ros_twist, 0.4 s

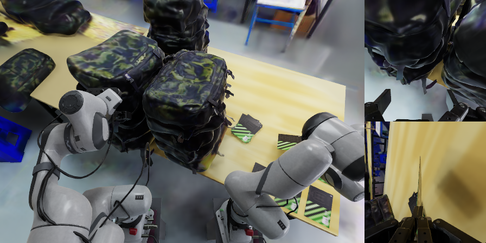R 326 -687 178, 80 14 -58, -57 -10 -82, 3. L 345 298 520, 44 -3 -90, 0 -100 3, 88. Camera -126 1 1250, 53 1 -85, 1 -100 -1

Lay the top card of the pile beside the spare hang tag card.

right_twist: {linear: {x: -0.069, y: -0.090, z: -0.020}, angular: {x: 0.00, y: -0.01, z: -0.13}}
right_gripper: {position: 0.000}
left_twist: {linear: {x: 0.000, y: 0.000, z: 0.000}, angular: {x: 0.00, y: 0.00, z: 0.00}}
left_gripper: {position: 0.088}
